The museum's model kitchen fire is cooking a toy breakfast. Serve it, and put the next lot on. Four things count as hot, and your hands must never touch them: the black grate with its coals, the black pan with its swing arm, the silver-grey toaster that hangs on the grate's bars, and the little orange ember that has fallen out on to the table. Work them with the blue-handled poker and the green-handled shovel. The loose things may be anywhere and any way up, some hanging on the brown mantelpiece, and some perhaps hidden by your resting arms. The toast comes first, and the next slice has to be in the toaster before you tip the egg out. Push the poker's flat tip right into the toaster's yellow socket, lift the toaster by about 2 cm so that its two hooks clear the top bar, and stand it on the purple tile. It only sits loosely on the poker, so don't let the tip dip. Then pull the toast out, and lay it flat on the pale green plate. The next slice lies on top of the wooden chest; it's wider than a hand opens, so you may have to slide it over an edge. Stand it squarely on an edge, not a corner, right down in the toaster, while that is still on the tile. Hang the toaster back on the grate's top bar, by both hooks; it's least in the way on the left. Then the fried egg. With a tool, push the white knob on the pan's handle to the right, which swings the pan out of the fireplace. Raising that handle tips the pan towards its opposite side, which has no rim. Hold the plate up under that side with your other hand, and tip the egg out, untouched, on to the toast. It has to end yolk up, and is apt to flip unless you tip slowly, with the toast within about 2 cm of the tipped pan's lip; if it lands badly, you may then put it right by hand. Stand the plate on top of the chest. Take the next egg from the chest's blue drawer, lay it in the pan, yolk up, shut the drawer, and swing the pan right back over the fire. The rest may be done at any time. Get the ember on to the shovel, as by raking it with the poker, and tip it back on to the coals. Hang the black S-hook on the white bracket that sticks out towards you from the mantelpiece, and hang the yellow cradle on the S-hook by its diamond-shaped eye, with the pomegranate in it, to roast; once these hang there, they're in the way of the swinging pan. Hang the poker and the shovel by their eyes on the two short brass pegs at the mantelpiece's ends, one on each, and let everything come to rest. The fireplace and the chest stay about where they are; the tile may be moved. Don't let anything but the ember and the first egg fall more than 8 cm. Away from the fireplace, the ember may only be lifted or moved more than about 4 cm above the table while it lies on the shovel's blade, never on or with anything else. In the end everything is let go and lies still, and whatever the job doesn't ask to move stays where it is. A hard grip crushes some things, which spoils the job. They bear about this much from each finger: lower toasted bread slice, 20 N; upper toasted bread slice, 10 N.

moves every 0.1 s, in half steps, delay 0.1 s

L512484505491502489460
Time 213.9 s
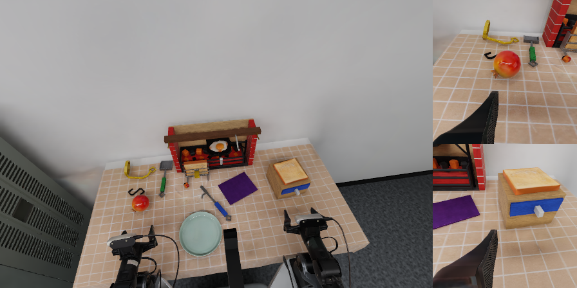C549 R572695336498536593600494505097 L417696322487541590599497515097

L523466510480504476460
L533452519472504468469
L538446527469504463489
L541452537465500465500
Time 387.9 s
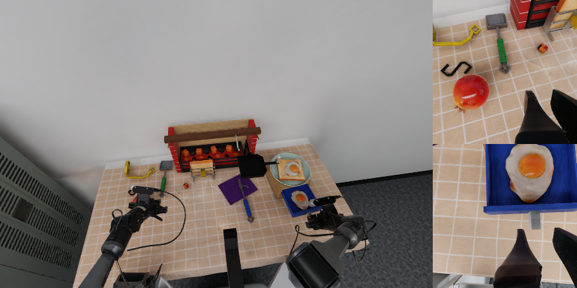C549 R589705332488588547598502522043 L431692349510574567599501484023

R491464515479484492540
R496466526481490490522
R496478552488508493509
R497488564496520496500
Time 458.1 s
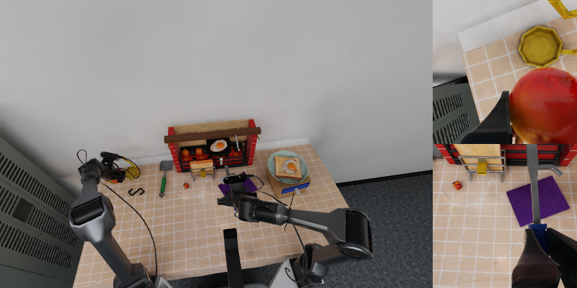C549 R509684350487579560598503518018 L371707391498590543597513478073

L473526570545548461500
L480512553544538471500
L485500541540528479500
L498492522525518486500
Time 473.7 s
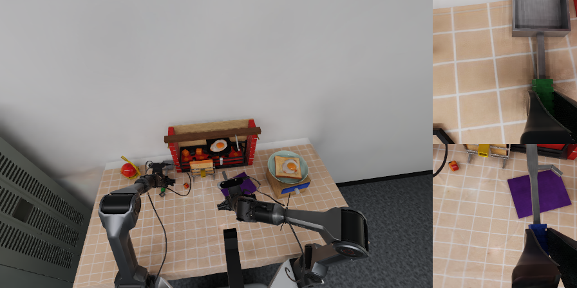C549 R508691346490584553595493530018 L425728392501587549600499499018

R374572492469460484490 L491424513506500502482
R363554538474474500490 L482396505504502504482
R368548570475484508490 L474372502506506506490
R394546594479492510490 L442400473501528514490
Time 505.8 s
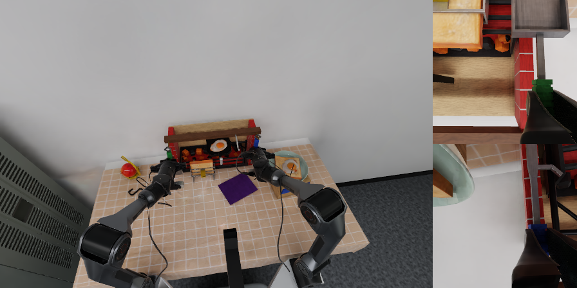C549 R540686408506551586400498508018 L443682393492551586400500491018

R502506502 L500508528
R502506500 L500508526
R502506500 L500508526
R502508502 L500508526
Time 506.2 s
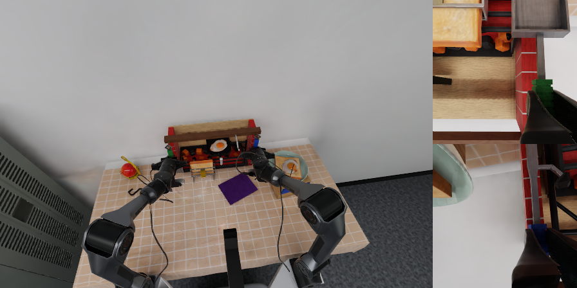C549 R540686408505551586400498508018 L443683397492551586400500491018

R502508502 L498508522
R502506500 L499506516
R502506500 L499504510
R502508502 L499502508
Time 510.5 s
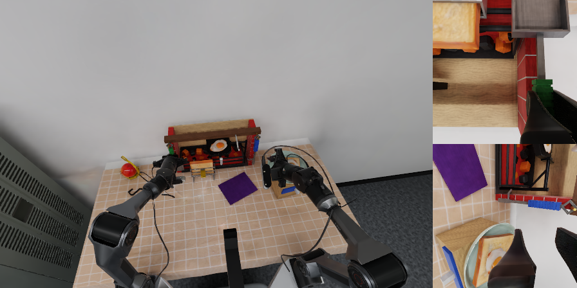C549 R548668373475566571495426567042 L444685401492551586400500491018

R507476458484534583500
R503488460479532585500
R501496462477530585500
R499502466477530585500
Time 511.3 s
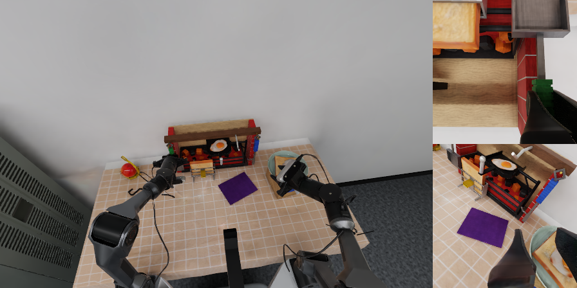C549 R550666362451548572572476565042 L444685401492551586400500491018

R504486494497520560500
R500486498501512538500
R500486500502506520500
R498490500503502508500
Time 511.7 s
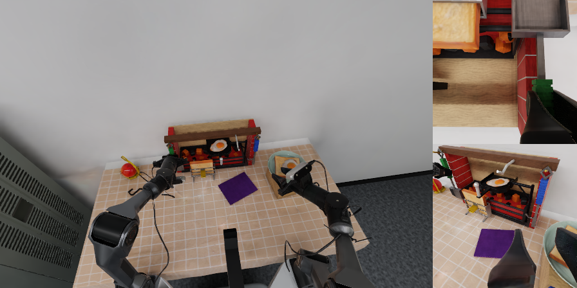C549 R552665362447536577582501557042 L444685401492551586400500491018

R498492498
R498492498
R498492498
R496494498
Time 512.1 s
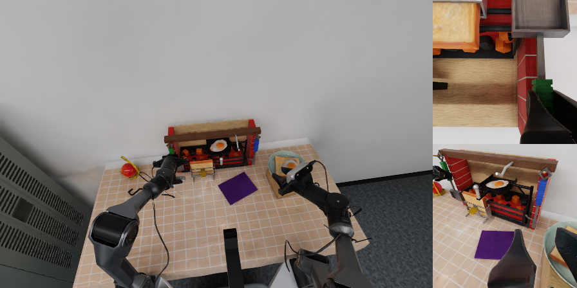C549 R552665362447535577583502556042 L444685401492551586400500491018

R496494500
R496494500
R496494500
R496494500
R498494500
R498494500
R496494500 L500500500500500500538
R496494500 L500500500500500500538
R496494500 L500500500500500500531
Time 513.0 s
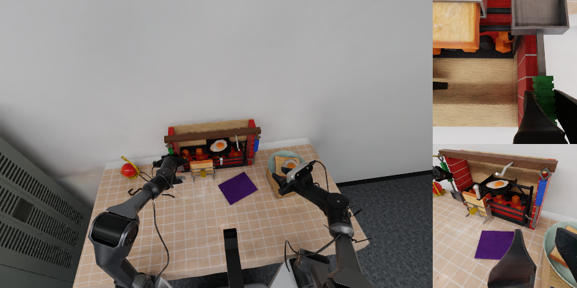C549 R552665362447535577583502556042 L444685401492550586400500491034

R498494500 L498502500500500500511
R498494500
R498494500
R496494500
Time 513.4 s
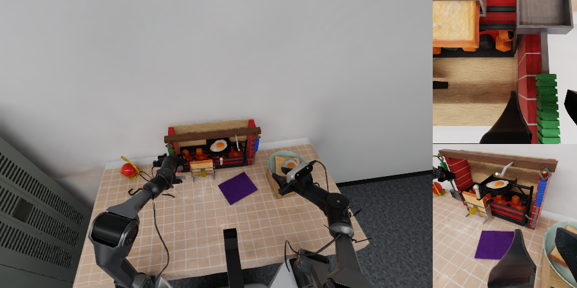C549 R552665362447535577583502556042 L444685401492550586400499492055

R496494500 L498504498
R496494500 L500504498
R498494500 L502492476
R498494500 L504480454
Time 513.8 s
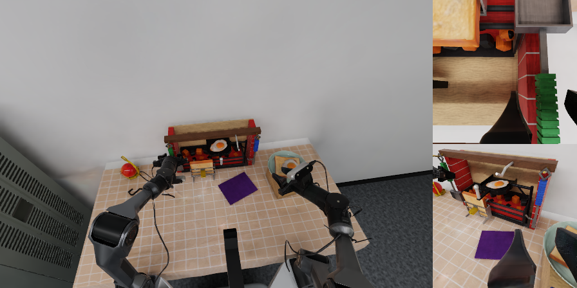C549 R552665362447535577583502556042 L444685401492550586400500491055

R498494500 L501470434498498500500
R498496498 L502464426
R498496498 L463476439492478493500
R496496498 L425490452487460489500
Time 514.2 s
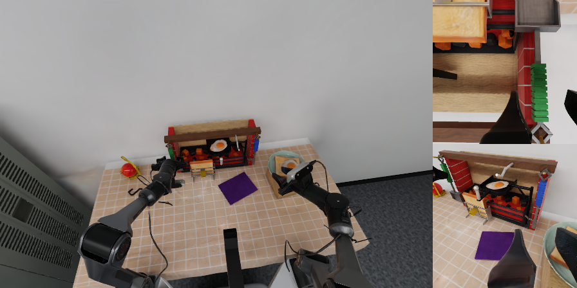C549 R552665362447535577583502556042 L445680393493550586400501491055

R498496498 L385518477479440482500
R498496500 L360536495475428480500
R498496500 L351550503474422476500
R498496500 L356566501472422474500
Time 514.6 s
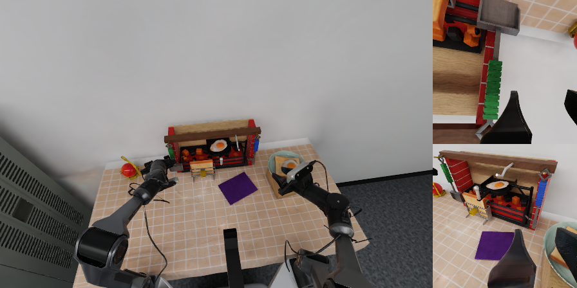C549 R552665362447535577583502556042 L428681391473559576408507461055

R498496500 L369578488468424469500
R498496500 L377584478466426467500
R498496500 L392588468467428463500
L405592463465430459500
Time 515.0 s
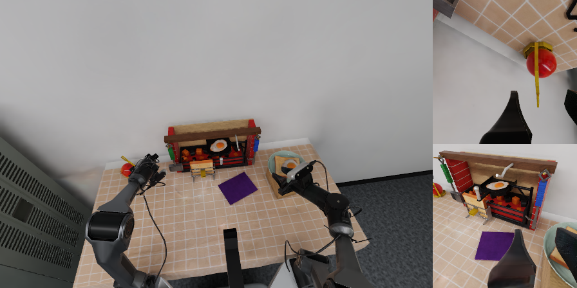C549 R552665362447534577583502556042 L406692391456574550434511425055

L421592458466434453500
L433592455466436449500
L453586456470442448500
L467580459474448446500
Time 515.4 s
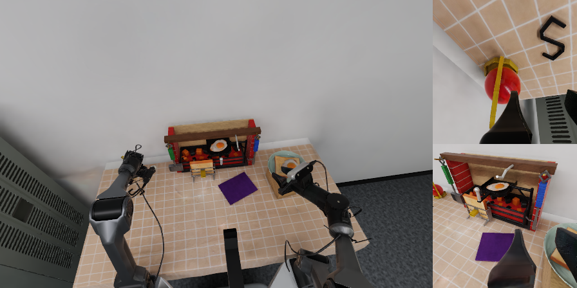C549 R551664362446534577583503556042 L391706386462590520470508405055

L483562467480460452500
L494548475483468459500
L503528484490482473500
L507514488493492483500
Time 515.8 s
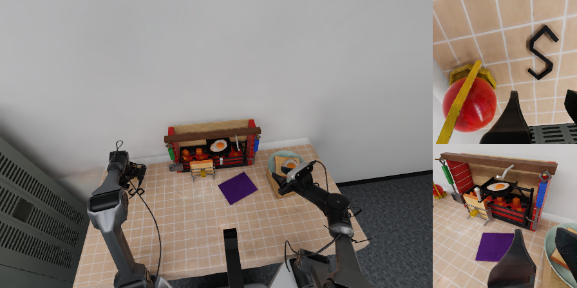C549 R551664362446534577583503556042 L386715382481598503494502400055

L509506493497498492500
L508504495496498494500
L508504495
L509504493
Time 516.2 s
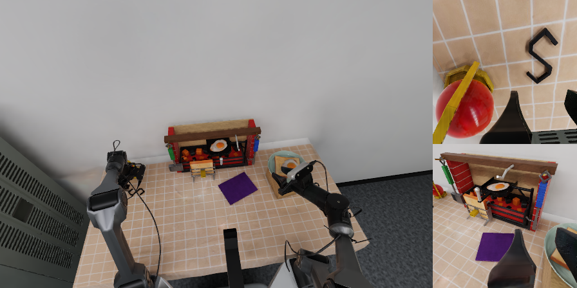C549 R551664362446534577583503556042 L386716382484599502496501400055

L509504493
L509504493
L509504493
L509504493
L509504493
L506504494
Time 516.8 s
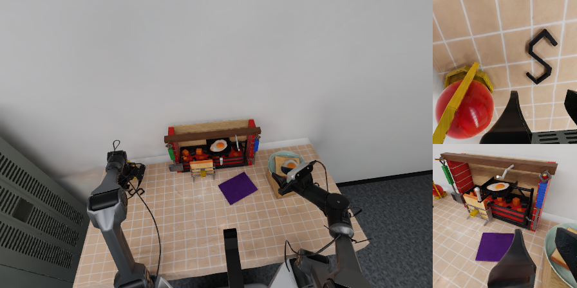C549 R551664362446534577583503556042 L387716382485599502496501400055

L502502496
hold
hold
hold
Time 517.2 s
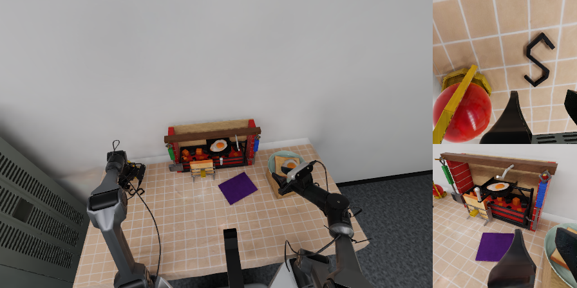C549 R551664362446534577583503556042 L387716381486599501497500400055

hold
L498518496
L499534490
L499532492
L496538496500500500500
L496536500
L496536500
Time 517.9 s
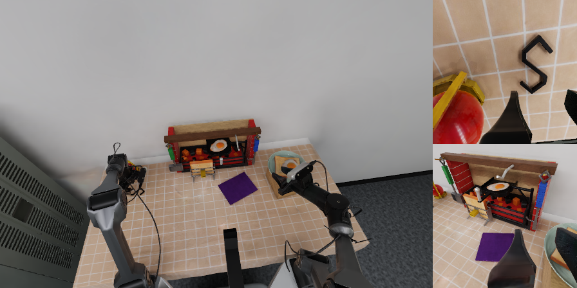C549 R551664362446534577583503556042 L387721379487599499497498400055

L496528500
L496522502
L496520502
L496522502
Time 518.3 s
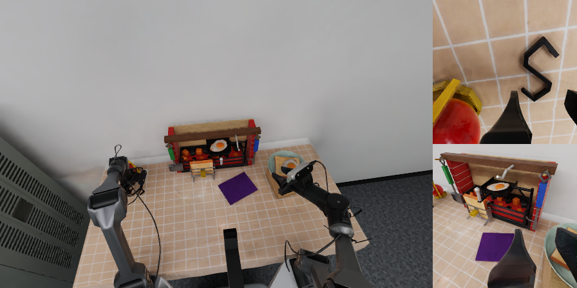C549 R551664362446534577583503556042 L387725379487599499497498400055

L496524502
L494524502
L494520502
L496514500
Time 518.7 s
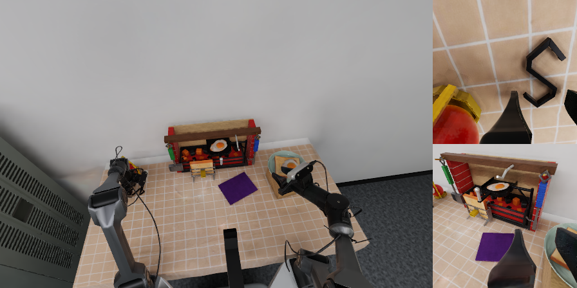C549 R551664362446534577583503556042 L386728379487599499497498400055

L498508500
L498506500
L498504500
L498504500
L498506500
L498504500
L498504500
L498504502
L498504500
L498504500
L498504500
L498504502
L498508500
L496510500
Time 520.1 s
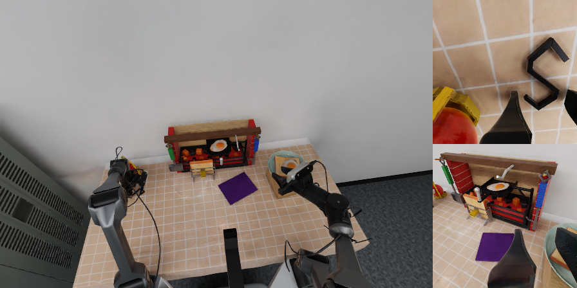C549 R551664362446534577583503556042 L386729379487599499497498400055

L496510500
L496508500
L498508500
L498508500
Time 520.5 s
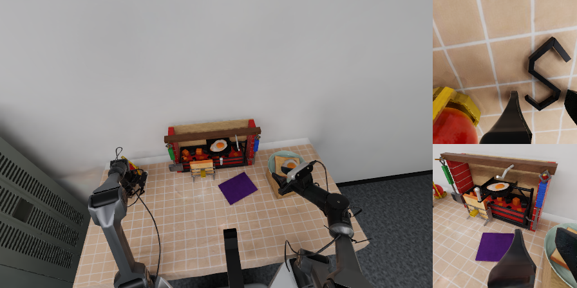C549 R551664362446534577583503556042 L386729380487599500497499400055

L498506498
L498506498
L498508498
L498508498
L498506498
L498506498
L498508498
L498508498
L498506498
L498508498500500500494
L498508498498500500494
L498508498498500500488
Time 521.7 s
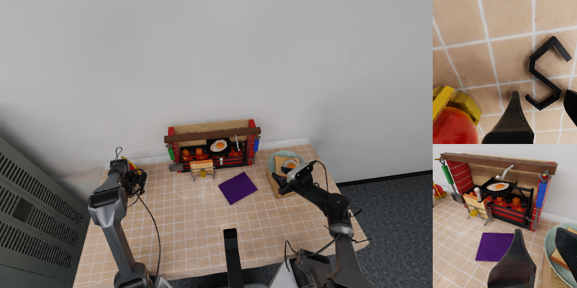C549 R551664362446534577583503556042 L386729380487599500497499400052

L500506498500500500488
L500506498500500500488
L500508498498500500488
L500508498498500500488
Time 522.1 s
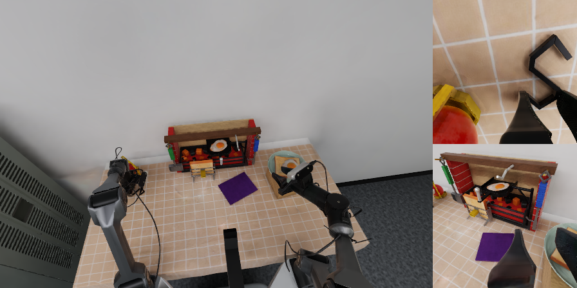C549 R551664362446534577583503556042 L386729380487599500497499400037

L500508498498500500494
L500508498498500500494
L500508498498500500494
L500506500500500500504
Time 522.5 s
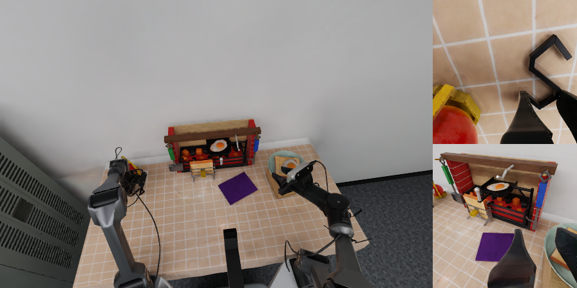C549 R551664362446534577583503556042 L386729380487599500497499400036

L500506500
L500506498
L500506498
L502506500
L500506498
L500506498
L500506500
L500506500
L500506498
L502506498
L500506500
L500480498
L502454498
L500440498
L500426500
L500434504
L500452504
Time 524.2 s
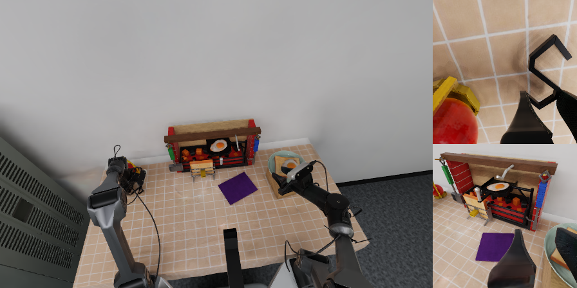C549 R551664362446534577583503556042 L385725379487599498497497400036

L502466504
L502472502
L502472504
L502472504
L502474504
L502472504
L502472504
L502472504
L502472504
L502474504
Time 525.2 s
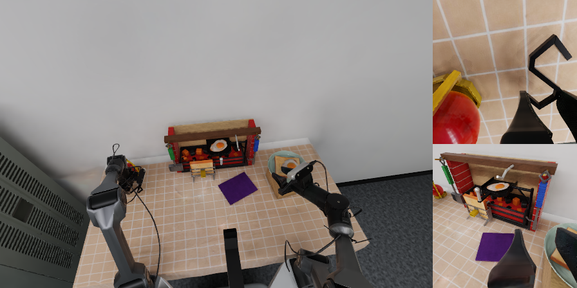C549 R551664362446534577583503556042 L385723379487599498497497400036

L502478504
L502486504
L502490502
L502492502
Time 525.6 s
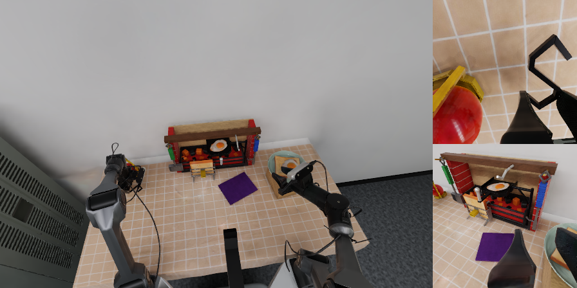C549 R551664362446534577583503556042 L385720379487599499497499400036

L500492502
L500494502
L500494502
L500494502
L500496502
L500496502
L500496502
L500496502
L500496502
L500496500
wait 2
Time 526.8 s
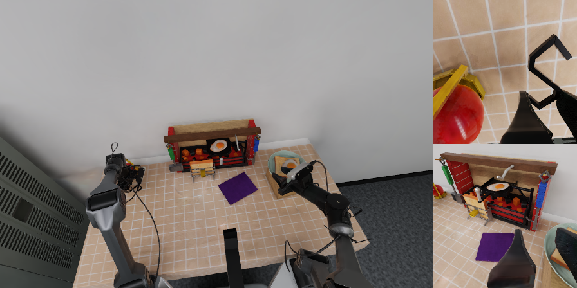C549 R551664362446534577583503556042 L385720380487599500497499400036

hold
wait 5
L528476504510492497500
L554452508523484494500
L596422509539470487500
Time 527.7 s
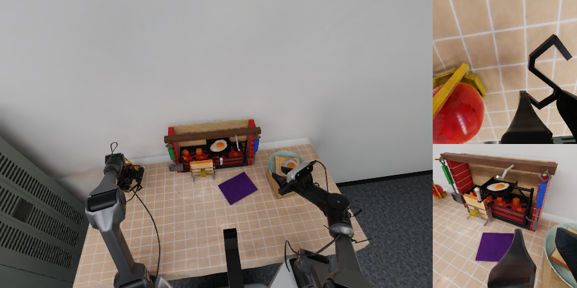C549 R551664362446534577583503556042 L387717379488599501499501400036

L627406516550462482500
L650406512554456472500
L658410504555456466500
L665428493550456456500
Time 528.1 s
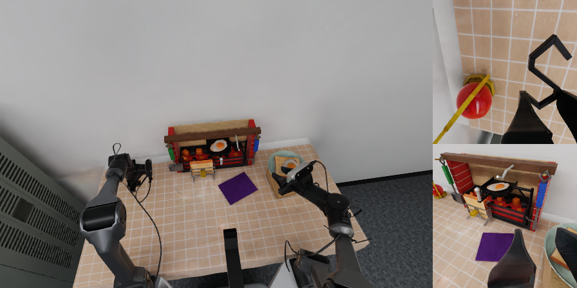C549 R551664362446534577583503556042 L406702379495597524520524405036

L668440487546458449500
L674460485536460445500
L678474484531464440500
L680488486523468440500
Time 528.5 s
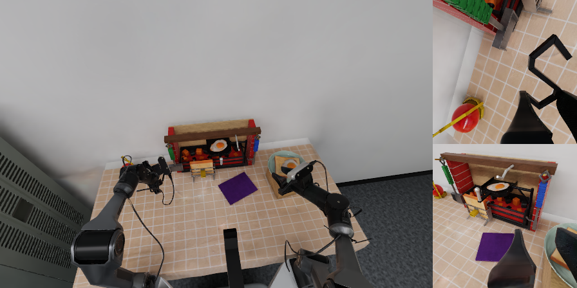C549 R551664362446534577583503556042 L433692375511589545547535419036

L679496488521472437500
L679494496519478439500
L680490502519482439500
L680478510521484439500
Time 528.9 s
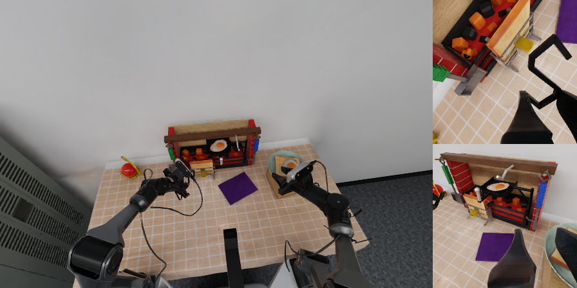C549 R551664362446534577583503556042 L462692372531577555566524429036

L677476516521482441500
L673466523526480444500
L668454531530476444500
L658430538542464445500
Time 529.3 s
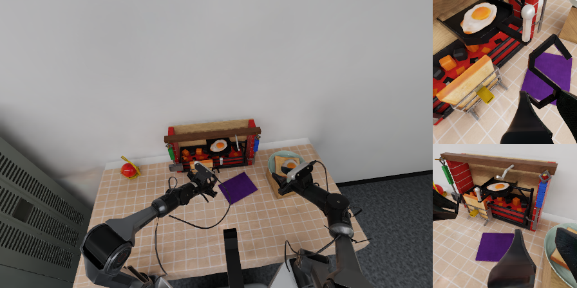C549 R551664362446534577583503556042 L491688372548558566576510436036

L647414541550454448500
L610422531551438460500
L575436520548426472500
L530464526533430487500
